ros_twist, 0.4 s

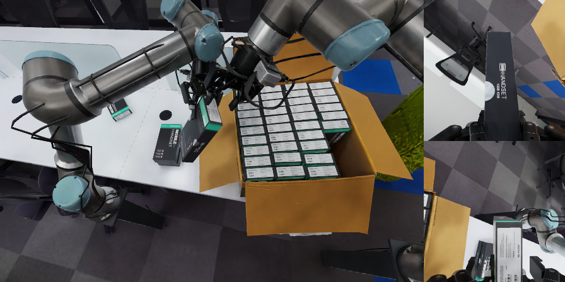R 263 103 478, -27 51 -82, -29 76 57, 71. L 265 164 410, -92 -9 -38, 31 -77 -56, 41. Camera -62 20 879, 46 18 -87, 19 -98 -10

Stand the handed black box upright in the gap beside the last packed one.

right_twist: {linear: {x: -0.008, y: 0.014, z: -0.012}, angular: {x: 0.00, y: 0.00, z: -0.02}}
right_gripper: {position: 0.071}
left_twist: {linear: {x: 0.000, y: 0.000, z: 0.000}, angular: {x: 0.00, y: 0.00, z: 0.00}}
left_gripper: {position: 0.001}
